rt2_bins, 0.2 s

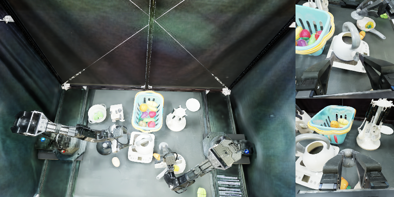R -21 -109 138, 93 17 -31, 19 -98 1, 19. L 20 95 132, 7 -85 -53, -98 -14 10, 60. Camera -219 23 1235, 42 -3 -91, 2 -100 4

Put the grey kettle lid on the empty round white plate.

0 136 108 127 127 129 124 227 128 128 128 128 128 128 0
